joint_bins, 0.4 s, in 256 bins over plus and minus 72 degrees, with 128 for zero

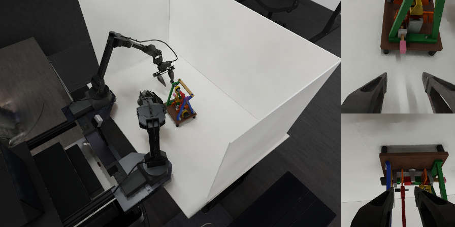R joints 63 0 38 -40 50 -82, 237 -45 172, 49 -7 -87, 14 99 0, 27. L joints 0 32 11 127 -69 -52, 412 146 107, -9 -75 -65, -99 12 0, 49. Camera -222 -696 1231, 36 46 -81, 79 -61 0

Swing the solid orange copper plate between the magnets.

128 128 128 128 128 129 106 128 128 128 128 128 128 189
